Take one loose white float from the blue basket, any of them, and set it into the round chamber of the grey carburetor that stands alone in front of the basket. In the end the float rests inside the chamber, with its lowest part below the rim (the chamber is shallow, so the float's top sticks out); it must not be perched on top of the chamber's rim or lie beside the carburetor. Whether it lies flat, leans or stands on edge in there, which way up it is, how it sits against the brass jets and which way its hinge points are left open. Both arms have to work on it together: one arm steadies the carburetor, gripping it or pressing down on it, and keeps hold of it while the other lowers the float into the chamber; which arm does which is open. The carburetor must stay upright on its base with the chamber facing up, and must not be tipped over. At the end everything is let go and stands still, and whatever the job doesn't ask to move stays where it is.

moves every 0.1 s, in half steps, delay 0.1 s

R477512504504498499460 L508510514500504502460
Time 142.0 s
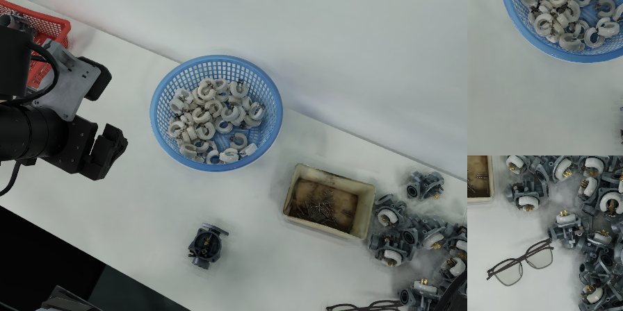C567 R571617247519589541591500458094 L449616308522587543589500454094

R456524507511498498460 L514520527501510504460
R434532509517498495478 L521530540501514506476
R427522513526498490500 L528536550503518507500
R430516516531502487500 L531534556505522507500
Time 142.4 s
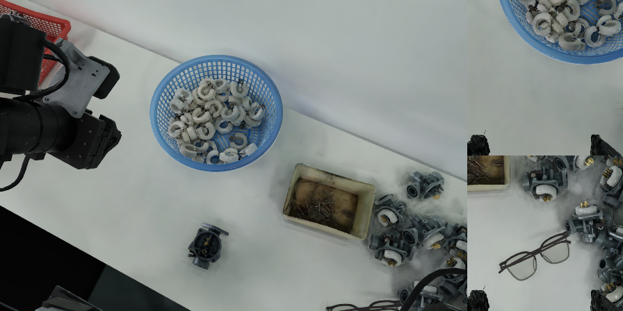C567 R562624247515589543592502461055 L451619311522589541587501451053

R464504518524506490500 L523520543507518505500
R468508521524508490500 L523518543507518505500
R463512524526510490500 L527520545507520505500
R440526520526506488500 L529528552505522505500
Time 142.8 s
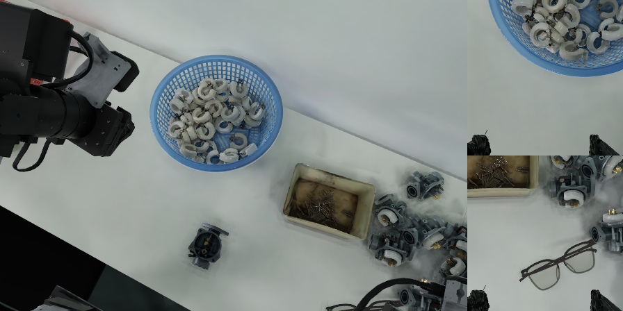C567 R552628248517584551593503465054 L454624317523589540584503445053

R460508517526508490500 L525526543505518505500
R466504520530512491500 L527524543505518505500
R465508524530514491500 L531522544508522503500
R443520522530510491500 L533530553507524505500
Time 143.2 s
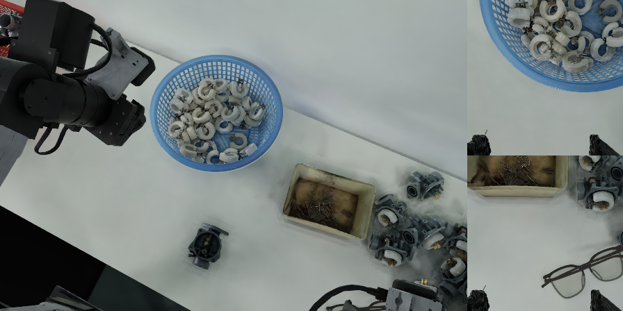C567 R541634249517580558595503469054 L457629323523590538579505439053

R464506520528514493500 L527522545506520503500
R470504523532518493500 L529520544506520503500
R465506524534518494500 L532518546508522503500
R447516523536512492500 L537520553508524503500
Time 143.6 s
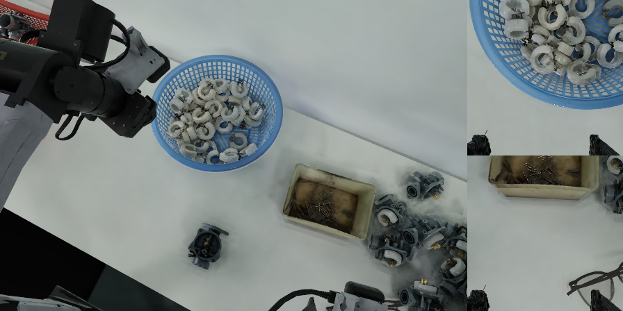C567 R530640251518575564596501472054 L459635329523591535574507434053

R466504520531514495500 L532510546510520502500
R468500523533518498500 L534506549510520500500
R459504525535518498500 L534504551512522500500
R441518524534512494500 L538510560510524500500
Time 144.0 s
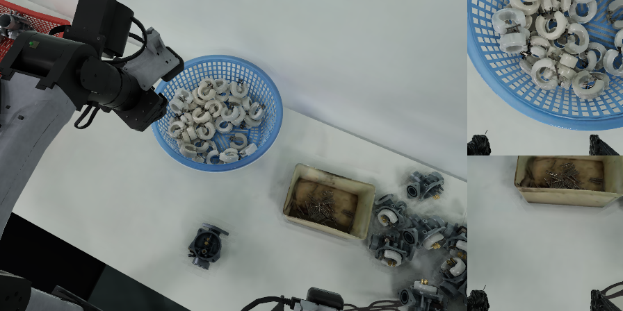C567 R520644252519568571596502473054 L463640335523592533569509428053

R460514521529514495500 L534508549508522499500
R461508524533516498500 L536508547508522499500
R455504525536514500500 L538508547509524497500
R439514524537510498500 L543512554511526498500
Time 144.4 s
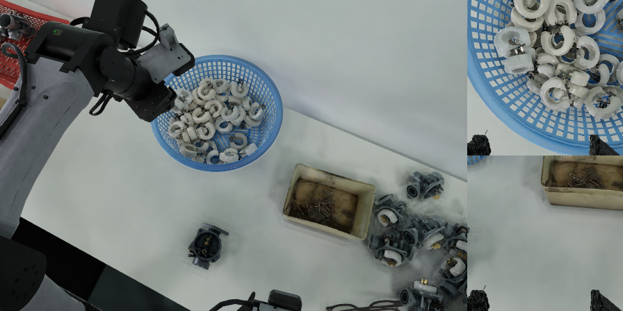C567 R510651254521561576597499474054 L465645341523592532563511423053

R456508519531510499500 L539510543509522497500
R456506519533512500500 L541512544507522497500
R450504520535510500500 L543510546507524497500
R436518519533508496500 L545514555507526497500
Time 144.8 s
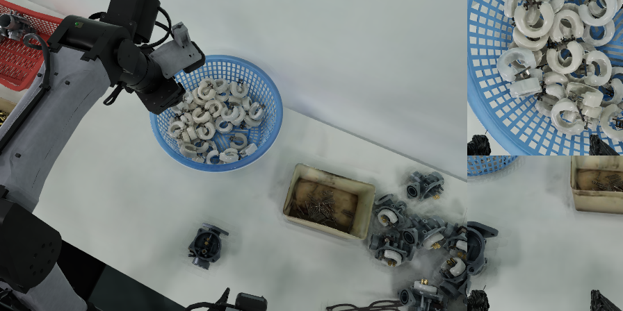C567 R500656255522553582597500474054 L468649348523592532557514419053

R453510514529508497500 L539514541505522497500
R454508516533508500500 L540518538505524497500
R448506517535508500500 L542518538505524497500
R434518519535506498500 L547522547505526497500
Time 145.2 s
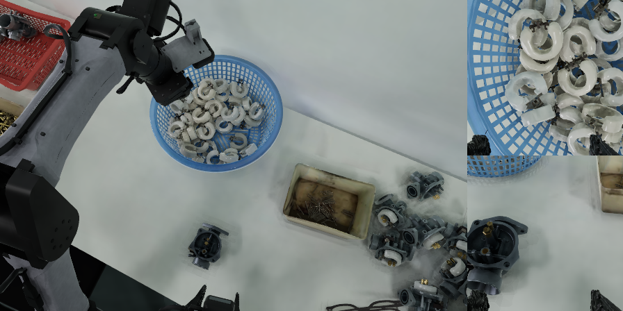C567 R491662257523546586597498475054 L471654354523592530550516415053

R453506514531506499500 L540518536503520494500
R460498519532506504500 L538524527499518496500
R466494520533506506500 L535522520499516496500
R468508519532504502500 L537522523499514496500
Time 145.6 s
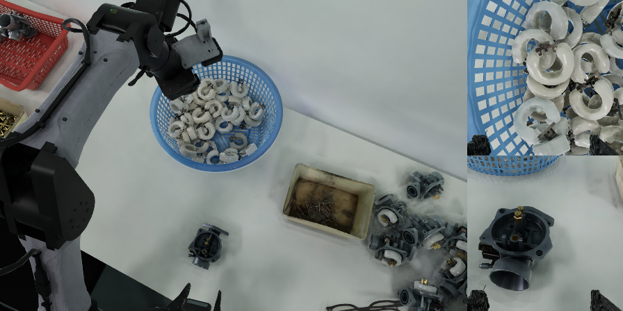C567 R484669258524538589597497475054 L475658360524592530544517412053

R473512514527502499500 L532528514494512497500
R484500509523502498500 L529520509494512497500
R495500505521504496500 L524516504494510497500
R502502502517504493500 L521512498494508497500
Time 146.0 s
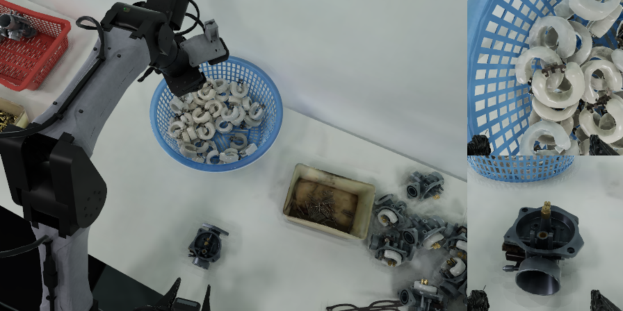C567 R479673261523531592597501475054 L477662363524593529542517411053

R506508501516504493500 L519514493492508497500
R508508499514502490500 L519516493492508497500
R508506501514504492500 L519518495492508497500
R510506502514504492500 L519518495492508499500
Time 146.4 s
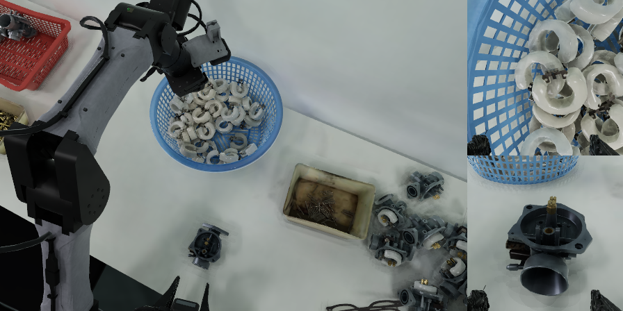C567 R478676262523527593597502476054 L478664364524593528541516410053

R510504502512504492500 L521514496492508497500
R513500498512504492500 L519510493492506497500
R513494498510506492500 L516508491492506497500
R513492498510506492500 L514506488492506497500
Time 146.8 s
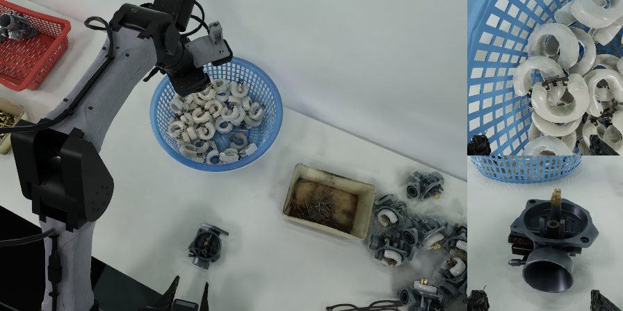C567 R478678262522525594597502477054 L478665365524593527541516410053

R513494496508506491500 L514504490492506497500
R513494496506506491500 L514506490492506497500
R515496497506506491500 L514506490492506497500
R513496496505504493500 L512506488494506497500
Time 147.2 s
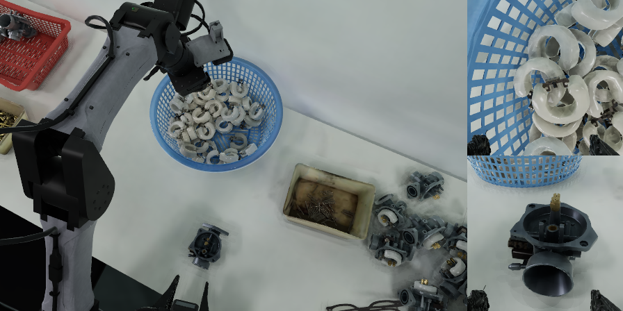C567 R478677262523523595597503476054 L479665365524593527541515410053

R509498495503502492500 L510506490494506499500
R505498497 L505502493
hold
hold
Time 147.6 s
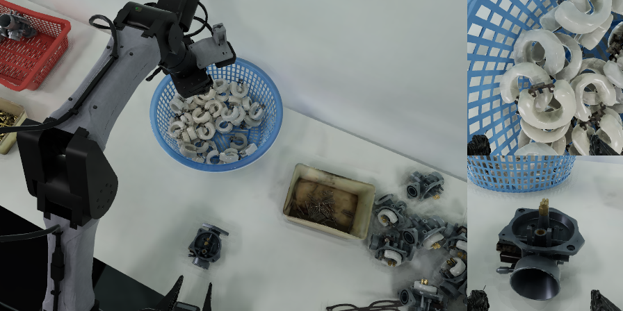C567 R480677262525521595597499474054 L480666363525594524539513409053

hold
hold
hold
R501510508 L503510505501504504500
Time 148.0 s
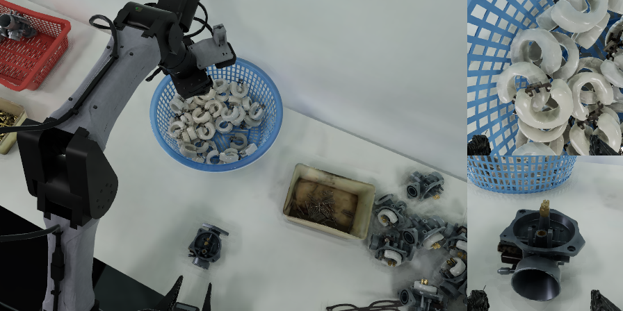C567 R480677262525520595597499474054 L480666363525594523538512408053

R500516514 L505520505503508507500
R500520520 L507528505502510511500
R499514518 L505522505503508509500
R500510520 L505520507504506511500
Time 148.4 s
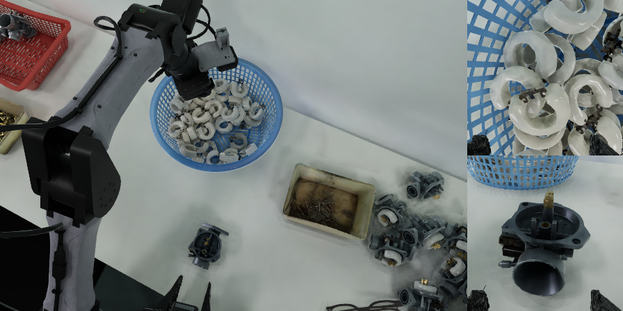C567 R479679262525520595597498475054 L482669363525594521534512407053

R501510518497502506500 L500514512506506511500
R500514520 L500514514508506512500
R500516520497500506500 L500516514508506512500
R496516524497500506500 L498518514508506514500
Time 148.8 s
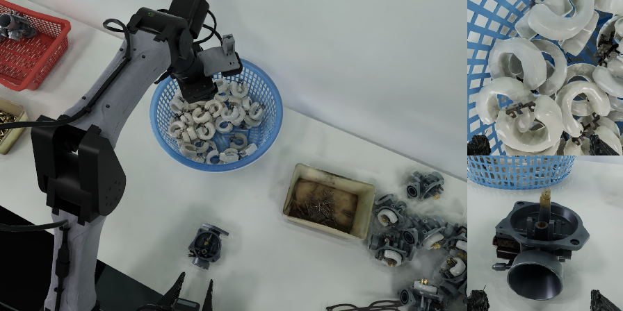C567 R480680264526519595596497474054 L483671363524595520530512405053

R492510521497498508500 L497514516508504512500
R491506517497496508500 L495510515508502510500
R489502516499496508500 L493502517509500508500
R489502514497496508500 L493496517509498506500
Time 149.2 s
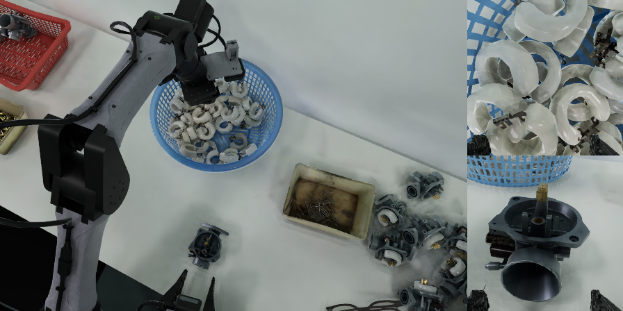C567 R481682265527519594596497473054 L484674362522596519527512404053

R494504513497498506500 L493496517509498506500
R494504511497498506500 L493496517507498505500
R494504509497498506500 L495496515507498505500
R493502507 L498498514506498503500
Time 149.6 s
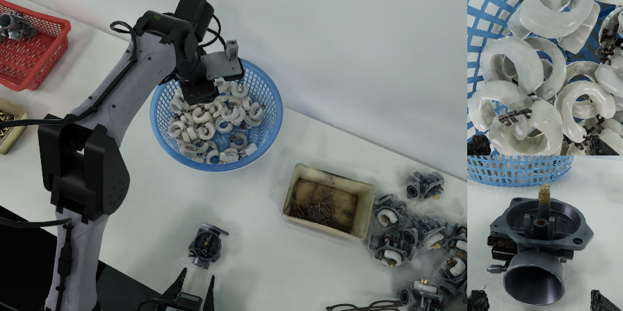C567 R481682266526520594596498474054 L483673363520596520527514405053

R493500505 L499502506
R493498505
R495496503
hold
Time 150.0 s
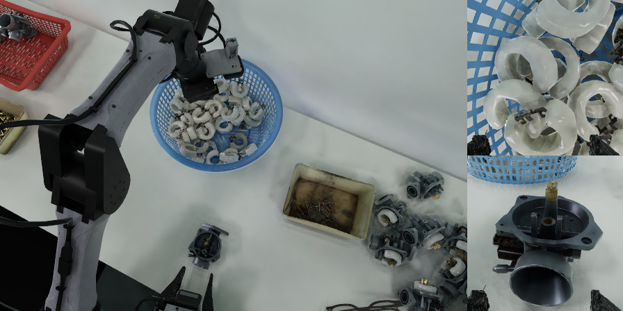C567 R480682266525521594597499475054 L483673365519596523527517405053

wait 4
R503500505 L500506500
R505502509 L502510500
R506502513 L504516503
R505506515 L504520503
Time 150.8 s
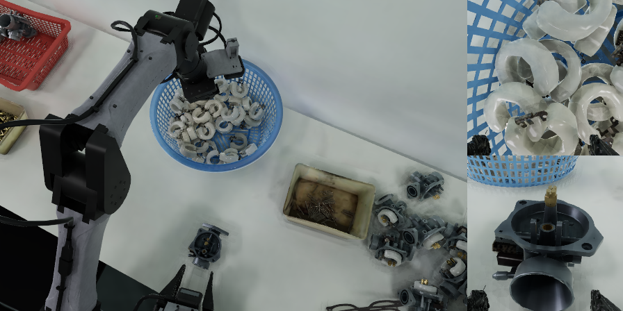C567 R480682267526521594596501474054 L483673365519595523527517405053

R502506513 L502520500
R502506513 L502520500
R500506512 L502520500
R499504508 L501520496
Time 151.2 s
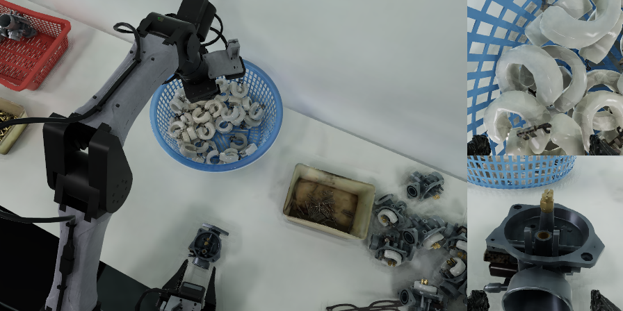C567 R481683270526521594596501473054 L484675366519595524527518405053

R497504504 L499518494
R496502501 L499516492
L497514491
L497514491
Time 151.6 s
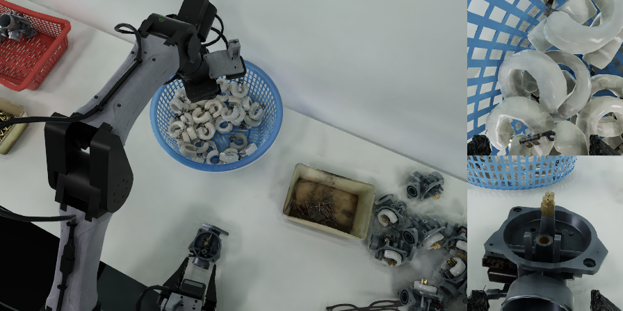C567 R481683271526521594596501473054 L484676366520595524527518405053

L497514491
L497512491
L497510493
L499506496
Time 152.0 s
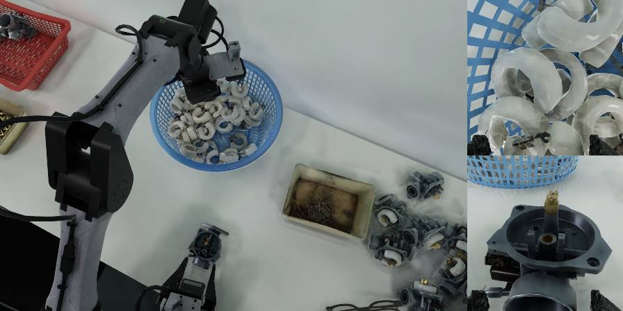C567 R481683271525521594597500474054 L484677366519595523527517405053

hold
hold
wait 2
R502500498500502500495 L500496500500500500495
R502500498500502500495 L500496500500500500495
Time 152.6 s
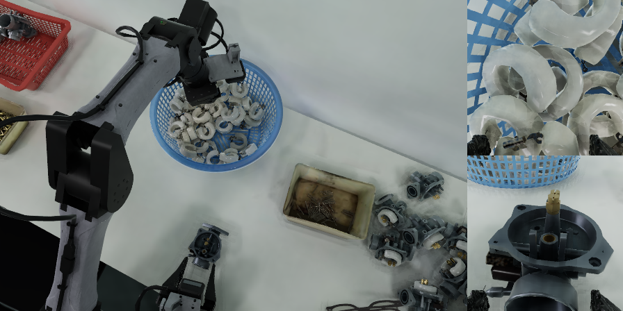C567 R481683271525521595597500474053 L483678365519596522527517405052

R502500498500502500494 L500496500500500500494
R502500498500502498494 L500496500500500500494
R502500498500502498494 L498486498500500500494
R502500498500502498494 L497476495500500500494
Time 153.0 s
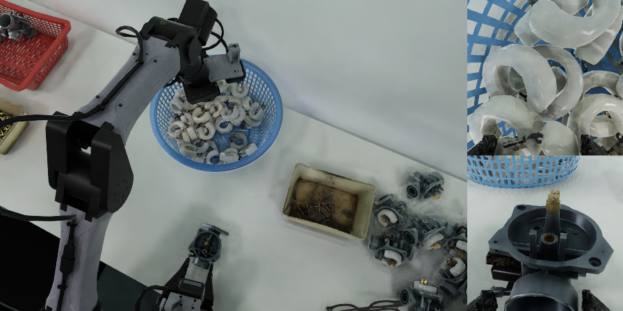C567 R481683271525521595597500474045 L483678365519596522527517405043

R502500498500502498494 L495454485500496500494
R502500498500502498494 L492432474498494500494
R502500498500502498494 L492412456496488499495
R500500500500502500494 L492390442496484499495
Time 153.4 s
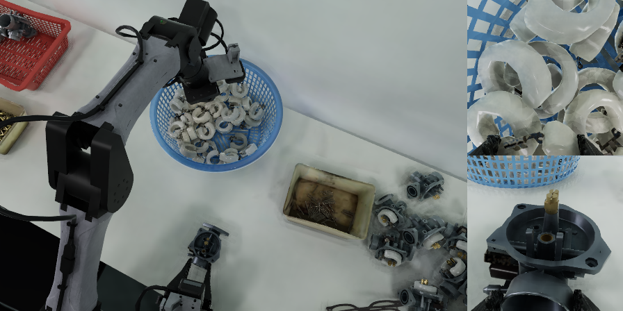C567 R481683271525521594597500474037 L483677364518596520528515405040

R500500500500500500494 L493388446498486498507
R502500500500500500495 L492392432500482500500
R502500498500500500495 L490408419498480502500
R500500498500500500507 L486428416496480501500
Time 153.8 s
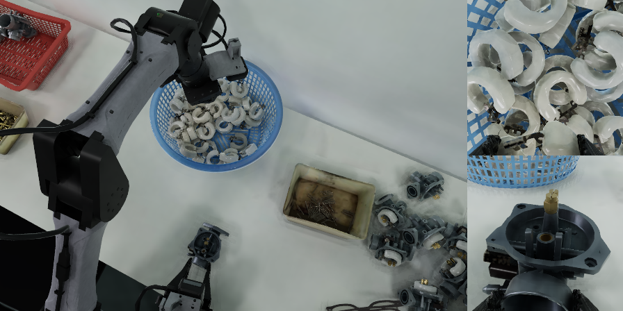C567 R481683271526521594597500474037 L484668357517597519534512407040

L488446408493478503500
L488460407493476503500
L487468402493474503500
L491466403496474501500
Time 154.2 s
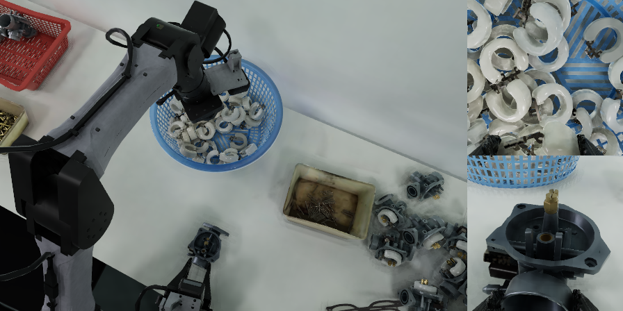C567 R481683271526521594597500474037 L484664343514598514542507410040

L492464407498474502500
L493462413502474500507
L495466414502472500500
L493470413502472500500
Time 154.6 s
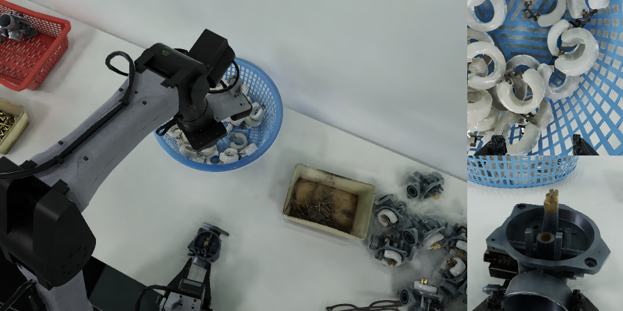C567 R481683271526521594596500474037 L484663327510599509551502414036

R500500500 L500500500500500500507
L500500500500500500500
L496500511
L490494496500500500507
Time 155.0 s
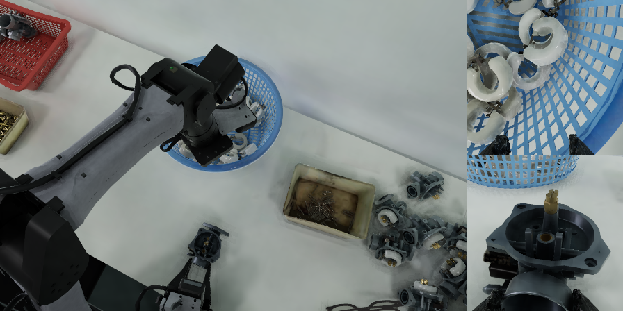C567 R481683271526521594596500474037 L486664322510599508555502416033

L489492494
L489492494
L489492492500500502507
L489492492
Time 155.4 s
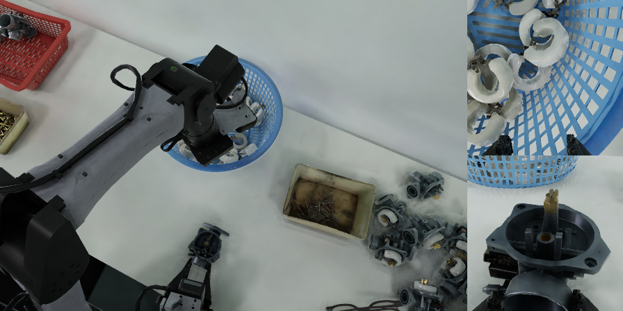C567 R481683271526521594596500474037 L486664322510599508555502416030

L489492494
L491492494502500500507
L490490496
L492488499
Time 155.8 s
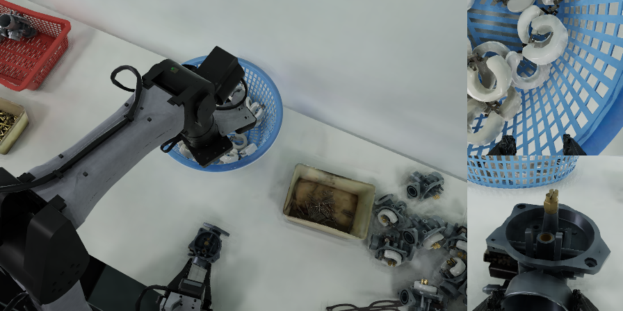C567 R481683271526521594596500474037 L486665321509599507555501416026

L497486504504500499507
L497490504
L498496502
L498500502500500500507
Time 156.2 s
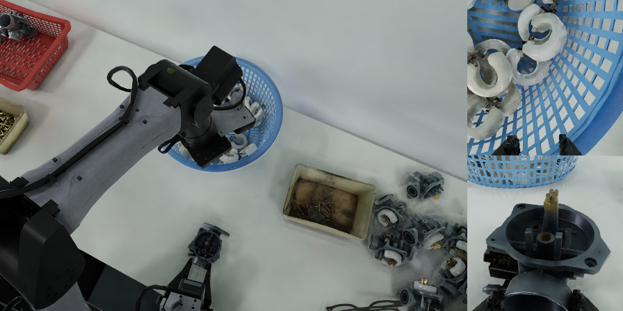C567 R481683271526521594596500474037 L486663321510599509555502416023

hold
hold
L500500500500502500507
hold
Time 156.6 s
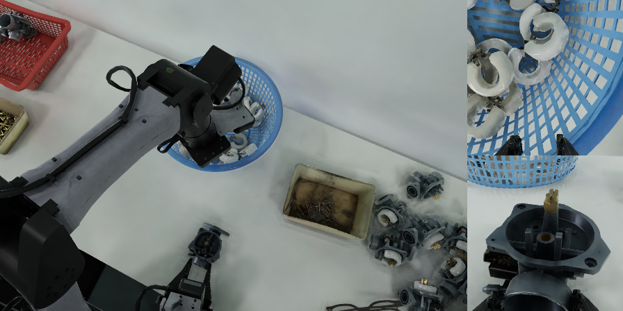C567 R481683271526521594596500474037 L485663321510599509555502417020

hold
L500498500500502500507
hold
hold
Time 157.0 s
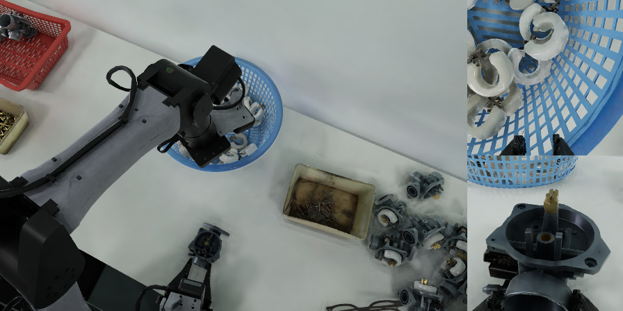C567 R481683271526521594596500474037 L485663321510599509554502416016

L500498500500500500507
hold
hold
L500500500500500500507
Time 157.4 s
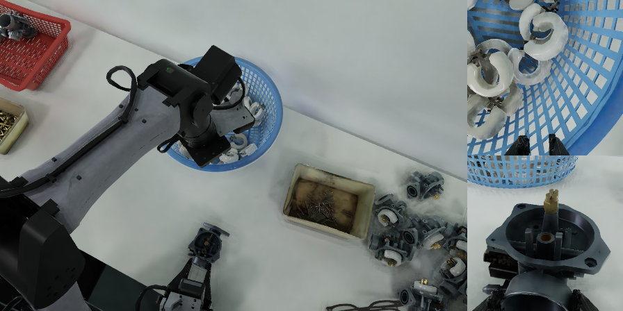C567 R481683271526521594596500474037 L485663321510599509554502416013

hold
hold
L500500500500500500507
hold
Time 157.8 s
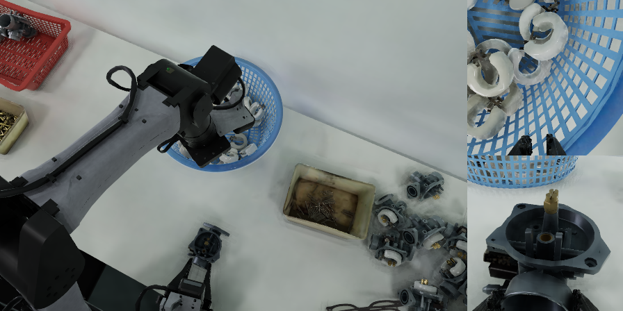C567 R481683271526521594596500474037 L485663321510599509554502416010

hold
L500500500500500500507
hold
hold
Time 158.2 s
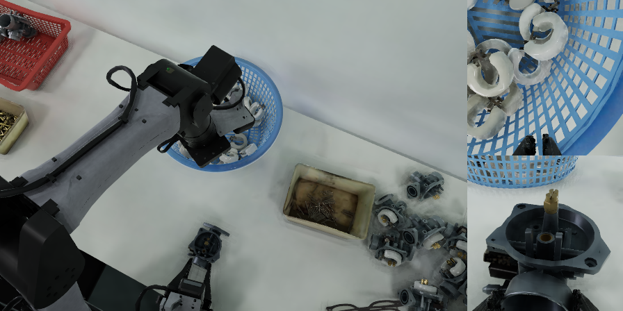C567 R481683271526521594596500474037 L485663321510599509554502416006

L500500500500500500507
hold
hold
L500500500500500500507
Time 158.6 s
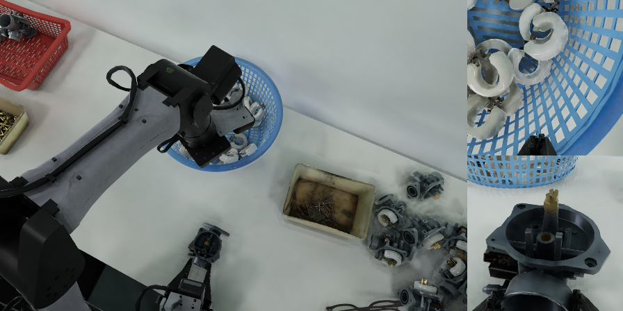C567 R481683271526521594596500474037 L485663321510599509554502416003

hold
hold
L500500500500500500507
hold
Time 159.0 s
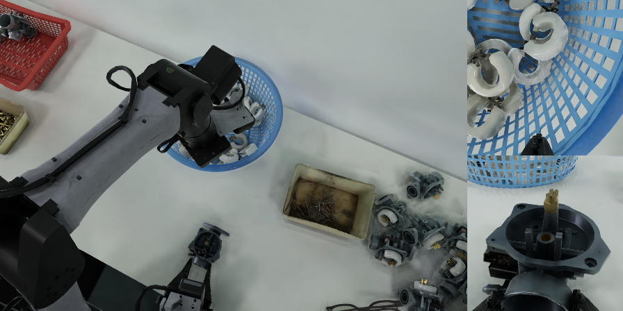C567 R481683271526521594596500474037 L485663321510599509554502416000

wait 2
L499502506498492500522
L500504512494486499522
L500508520490476500513
L503514531488466500500
L504532533482458501500
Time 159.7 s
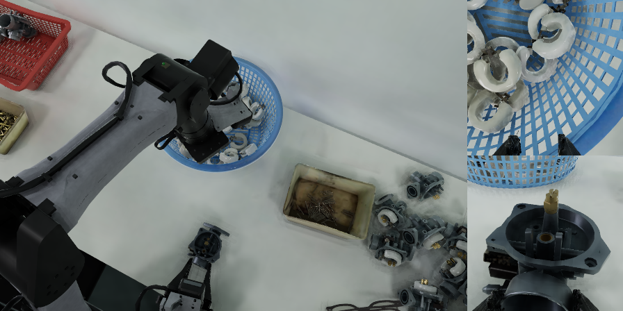C567 R481683271526521594596500474037 L485661323510599510558502419022

L503546531475454502500
L503548529473452501500
L508542524474452499500
L510536514476460498500
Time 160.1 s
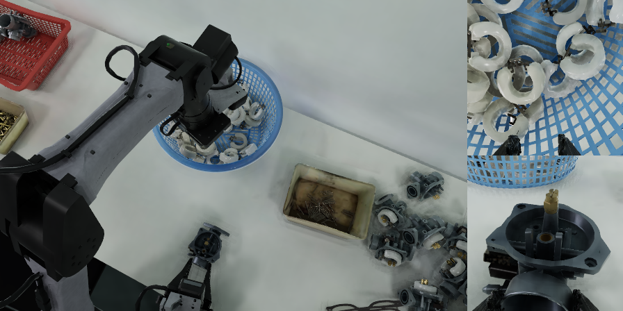C567 R481683271526521594596500473037 L484663329508600506573499432022

L509534508478466498500
L510534504478470500500
L509536506480472500500
L509536506480474500500
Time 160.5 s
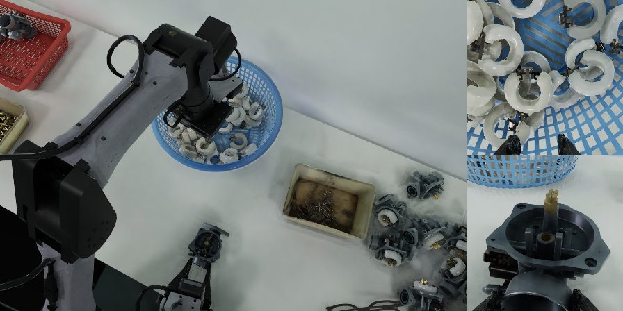C567 R481683271526521594596500473037 L484664333507600502582495443022

L508538503480474500500
L507536505480474500500
L508536501482478499500
L507534497484484499500
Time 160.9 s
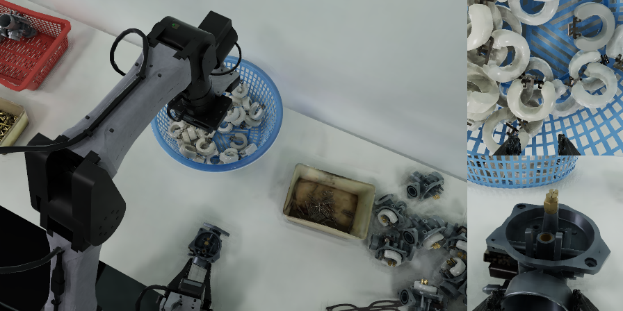C567 R481683271526521594596500473037 L484665335507600500587494451022

L508532491486490500500
L510532492486492500500
L509532494488494500500
L509532494488494498500
